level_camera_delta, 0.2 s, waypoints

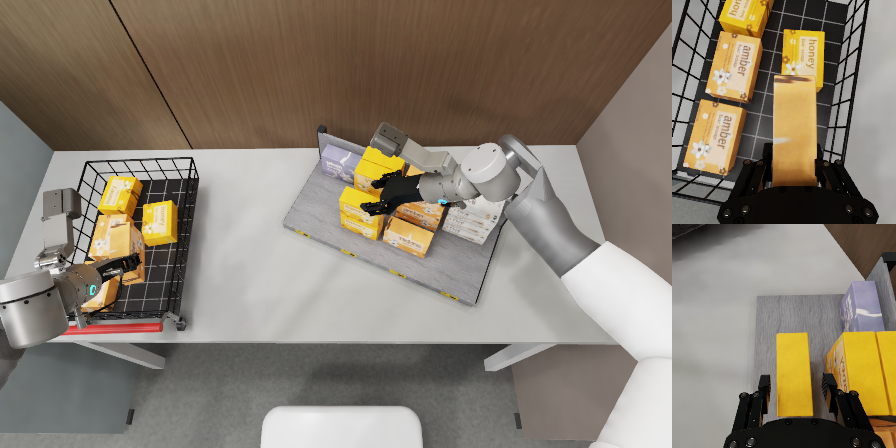R 48 700 419, -64 71 30, 43 0 90, 49. L -409 681 280, -12 82 56, 98 0 21, 33. Camera 879, -3 89 45, 100 3 0

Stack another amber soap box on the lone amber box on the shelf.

R498500497502497497501 L500500500500500500467
